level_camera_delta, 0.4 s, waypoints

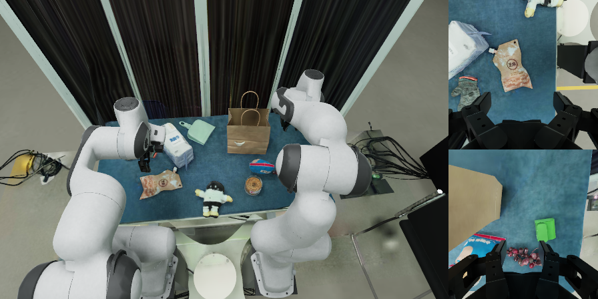R 333 985 730, -2 100 0, 99 1 10, 45. L -276 912 507, -2 100 -2, 2 -1 -100, 85. Camera 1220, 2 85 52, 100 -2 0

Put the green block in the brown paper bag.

R559610474499484498499
